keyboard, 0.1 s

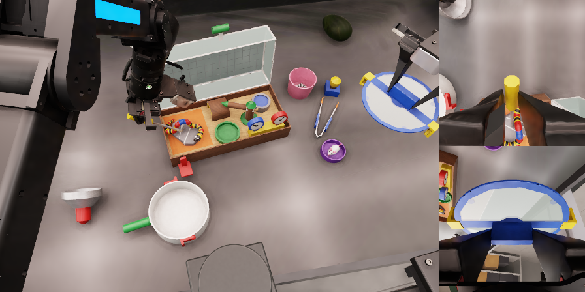R 314 441 341, -43 84 -34, 63 0 -78, 46. L -169 574 387, -28 96 -6, -21 0 98, 15. Camera 713, 0 88 48, 100 0 0

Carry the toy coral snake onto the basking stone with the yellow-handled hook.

R> x46 L> f1 s6 x15
